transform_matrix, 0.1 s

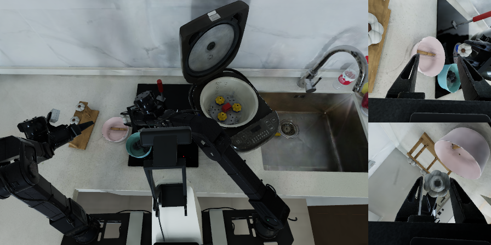R 376 200 330, 23 82 -53, -75 -20 -63, 39. L 345 344 353, 65 -54 -54, -3 -73 69, 55. Camera 20 -43 1116, 39 0 -92, -3 -100 -1
right matrix: 0.618 -0.753 0.226 0.376 -0.539 -0.196 0.819 0.200 -0.573 -0.628 -0.527 0.330; gripper: 0.039
left matrix: 0.760 -0.034 0.649 0.345 0.427 -0.727 -0.538 0.344 0.490 0.686 -0.538 0.353; gripper: 0.055

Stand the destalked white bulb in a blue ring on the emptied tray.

right matrix: 0.709 -0.667 0.229 0.384 -0.542 -0.308 0.782 0.183 -0.451 -0.678 -0.580 0.331; gripper: 0.000
left matrix: 0.745 -0.062 0.664 0.346 0.337 -0.825 -0.455 0.364 0.576 0.562 -0.593 0.360
